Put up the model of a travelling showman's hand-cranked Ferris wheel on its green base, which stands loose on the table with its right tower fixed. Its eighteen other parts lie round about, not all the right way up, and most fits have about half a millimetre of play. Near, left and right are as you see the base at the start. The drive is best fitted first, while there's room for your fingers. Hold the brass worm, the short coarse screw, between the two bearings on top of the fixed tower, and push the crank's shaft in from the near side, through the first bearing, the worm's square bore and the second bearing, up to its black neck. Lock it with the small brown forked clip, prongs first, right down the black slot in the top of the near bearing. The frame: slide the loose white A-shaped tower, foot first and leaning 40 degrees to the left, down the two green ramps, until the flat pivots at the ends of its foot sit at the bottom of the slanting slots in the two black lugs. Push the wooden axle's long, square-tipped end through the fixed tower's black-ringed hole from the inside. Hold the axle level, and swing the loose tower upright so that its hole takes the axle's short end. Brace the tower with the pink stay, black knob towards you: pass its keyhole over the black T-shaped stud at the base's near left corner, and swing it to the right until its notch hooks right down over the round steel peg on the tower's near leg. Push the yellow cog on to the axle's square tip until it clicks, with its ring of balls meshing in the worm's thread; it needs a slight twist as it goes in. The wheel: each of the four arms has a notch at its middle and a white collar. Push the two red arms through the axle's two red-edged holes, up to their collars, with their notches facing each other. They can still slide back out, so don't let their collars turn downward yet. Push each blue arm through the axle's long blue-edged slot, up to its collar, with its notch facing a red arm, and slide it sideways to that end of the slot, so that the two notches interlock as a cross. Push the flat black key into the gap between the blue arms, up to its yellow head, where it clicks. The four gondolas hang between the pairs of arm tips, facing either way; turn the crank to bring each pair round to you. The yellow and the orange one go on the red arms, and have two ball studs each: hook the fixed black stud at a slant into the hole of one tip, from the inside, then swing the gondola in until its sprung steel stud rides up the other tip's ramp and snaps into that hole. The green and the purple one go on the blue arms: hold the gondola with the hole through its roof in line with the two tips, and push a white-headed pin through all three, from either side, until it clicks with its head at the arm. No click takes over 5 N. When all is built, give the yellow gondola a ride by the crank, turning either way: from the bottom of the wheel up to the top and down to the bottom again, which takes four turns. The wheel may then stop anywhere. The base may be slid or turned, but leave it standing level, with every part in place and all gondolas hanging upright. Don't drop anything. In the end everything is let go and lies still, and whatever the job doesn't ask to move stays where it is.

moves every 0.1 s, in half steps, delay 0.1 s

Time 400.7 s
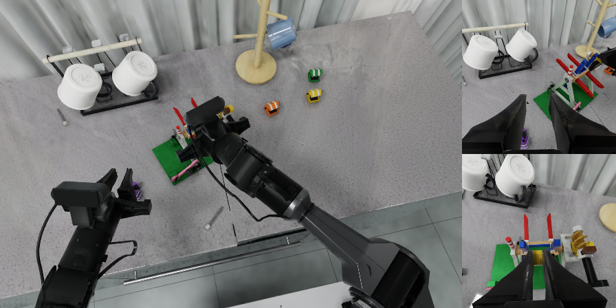C567 R482646330456560567584502554011 L444638297505540591600500494024

R498424516525496514491
R498424516525496514491
R498424516525496514491
R497430512521496512491
R499444506515498511491
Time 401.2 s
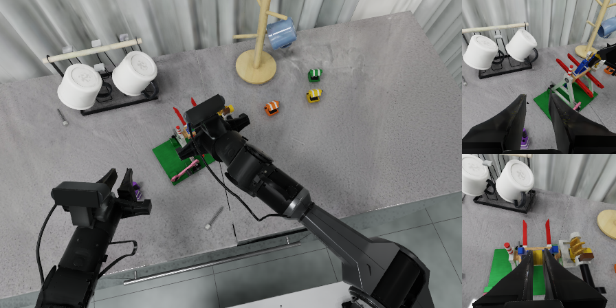C567 R482643332455555570584500554011 L444638297505540591600500494024

R498460502509498507491
R498478500505500506491
R498492500
hold
hold
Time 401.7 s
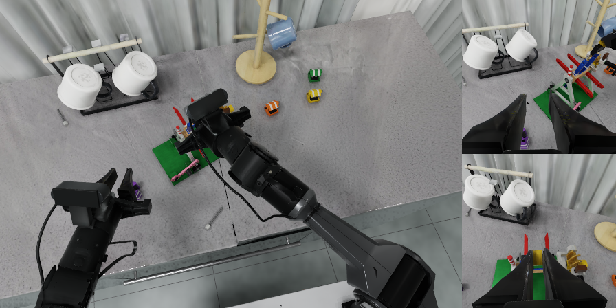C567 R482637333452549573584500555011 L444638297505540591600500494024

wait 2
R498508500
R496514502498500498491
R496518504
R496524504496500496491
R496522504
R496522504
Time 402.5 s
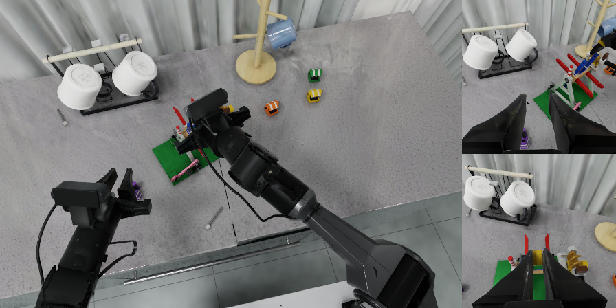C567 R481637333452549573584501555011 L444638297505540591600500494024

R496520504
R498516504
R498516502
R498514504
R498512502
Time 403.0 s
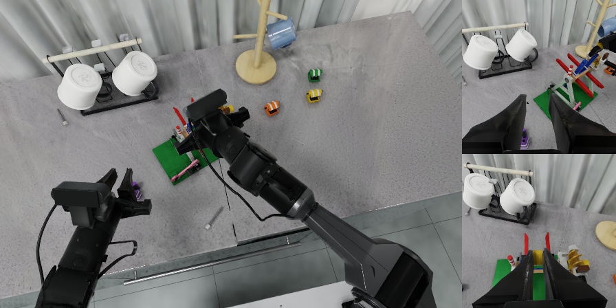C567 R481639333452550572584501555011 L444638297505540591600500494024

R500508502
hold
hold
hold
hold
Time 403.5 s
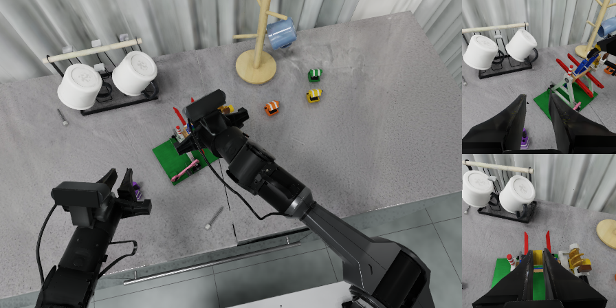C567 R481640333453551572584501555011 L444638297505540591600500494024

hold
R502504502
R500508502
R498510502
R498514502
R496518502
R494522505
R494518505
R494518505
R494518505
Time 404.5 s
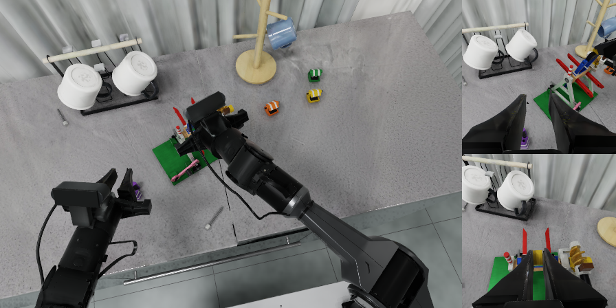C567 R481643334453552572584501554010 L444638297505540591600500494024

R496518504
R496518504
R496520504
R496518502
R494518503
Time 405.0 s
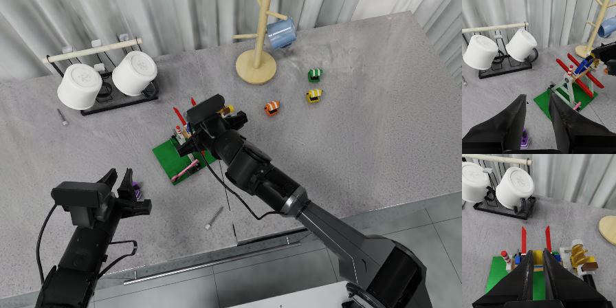C567 R480646335453552572584501554010 L444638297505540591600500494024

R494518505
R496516502
R496518502
R496520504500498502491
R496518502
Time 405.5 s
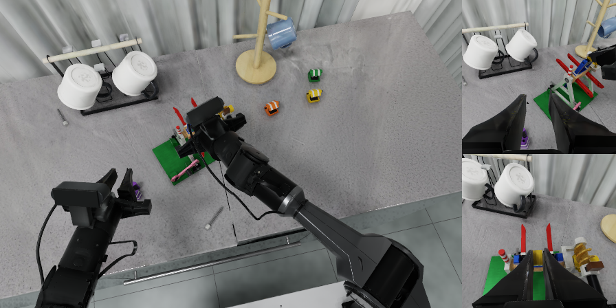C567 R480649335453551572584501555010 L444638297505540591600500494024

R498512502
R498508500
hold
hold
R500504500
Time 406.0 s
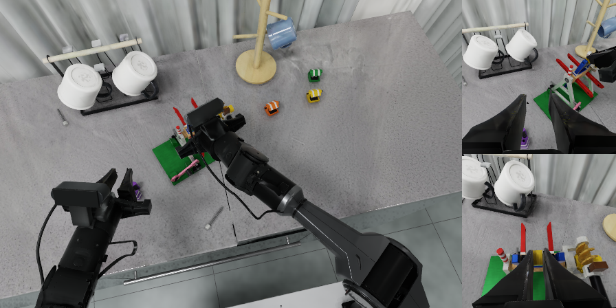C567 R480650336452551572583501555010 L444638297505540591600500494024

hold
hold
hold
hold
hold
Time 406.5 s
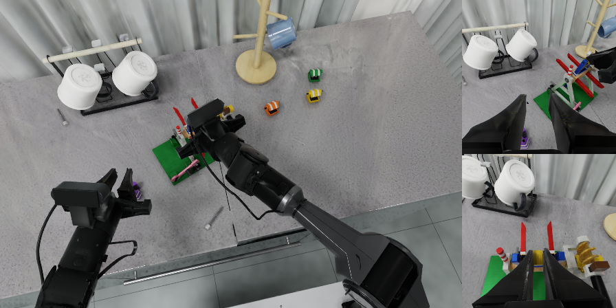C567 R479651336452551571583501555010 L444638297505540591600500494024

R500504500
R500508502
R500510502
R498510502
R498512502
R498514504
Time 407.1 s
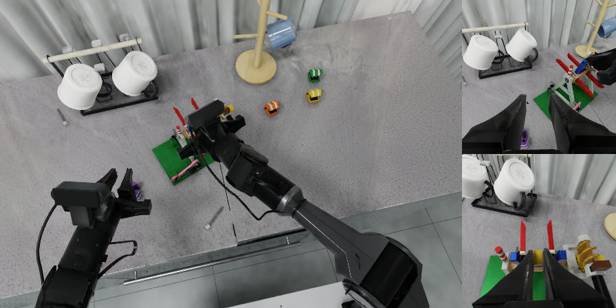C567 R479652336452551572583501555010 L444638297505540591600500494024

R498516504
R496518504
R496518504
R498520504
R500514502
